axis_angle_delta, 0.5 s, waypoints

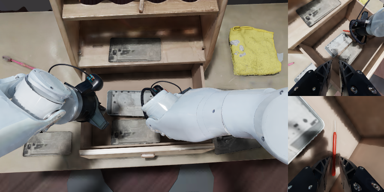R 446 -128 32, 32 -23 -92, 59 -71 39, 19. L 406 109 182, 19 -31 -93, -72 -69 8, 19. Camera 234 8 835, 30 -3 -96, -4 -100 2

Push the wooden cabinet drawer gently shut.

right position: 0.0 0.0 1.7; gripper: 1.9
left position: -4.6 -4.6 0.4; rotation: -0.15 0.13 0.98 14.7; gripper: 1.8
